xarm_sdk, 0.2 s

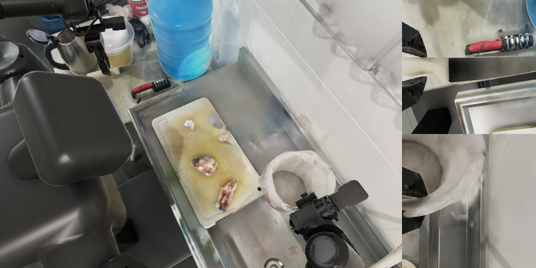R 530 -300 288, 50 0 -87, -1 -100 0, 9. L 133 523 237, -7 -24 -97, -21 -95 25, 32. Camera 172 -211 1080, 18 33 -93, 88 -48 0
right.set_servo_cartesian([530.0, -299.7, 288.2, -180.0, -30.1, -0.6])
right.set_gripper_position(78)
left.set_servo_cartesian([132.7, 522.6, 237.0, 165.8, 0.7, -12.9])
left.set_gripper_position(287)

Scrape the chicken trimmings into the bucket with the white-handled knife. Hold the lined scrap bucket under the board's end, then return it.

right.set_servo_cartesian([518.4, -323.3, 286.0, -180.3, -29.8, -0.7])
right.set_gripper_position(0)
left.set_servo_cartesian([137.4, 487.2, 239.7, 162.4, 0.8, -12.5])
left.set_gripper_position(0)
